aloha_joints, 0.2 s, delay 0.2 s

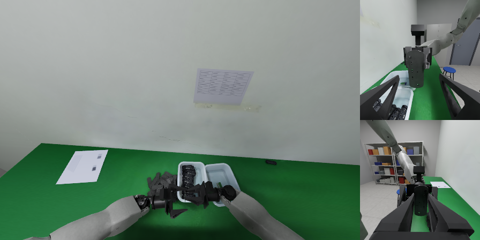R joints -2 -37 41 96 -35 19 57, 366 16 332, -6 99 11, 100 6 0, 29. L joints 19 51 -70 -94 47 -38 39, 359 28 299, 6 -99 13, -100 -6 1, 89. Torso joints -63. Base. Camera 155 60 985, 76 -1 -65, 0 -100 2
[0.337, 0.884, -1.228, -1.640, 0.814, -0.657, 0.685, 0.99, -0.043, -0.639, 0.715, 1.676, -0.611, 0.336, 1.000, 0.33, -0.063, 0.000, 0.000, 0.000]

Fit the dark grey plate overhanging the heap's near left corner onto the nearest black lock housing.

[0.326, 0.900, -1.208, -1.637, 0.860, -0.641, 0.745, 1.00, -0.043, -0.640, 0.715, 1.676, -0.611, 0.336, 1.000, 0.25, -0.063, 0.000, 0.000, 0.000]
